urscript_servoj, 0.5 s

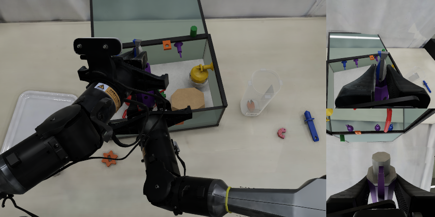R joints 75 99 -63 -91 62 -61, 284 45 287, 95 19 -23, -19 98 2, 37. L joints -51 74 -65 49 35 -72, 320 54 372, 83 -33 -45, -25 -94 22, 17. Camera 3 4 852, 40 1 -92, -2 -100 -1
servoj([1.3121, 1.7322, -1.1063, -1.5907, 1.0791, -1.0734]) # right
rq_move(161) # right
servoj([-0.8925, 1.2910, -1.1351, 0.8636, 0.6177, -1.2637]) # left
rq_move(212) # left

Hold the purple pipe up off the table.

rq_move(255) # right
servoj([-0.9162, 1.2821, -1.0908, 0.9233, 0.6143, -1.3432]) # left
rq_move(255) # left
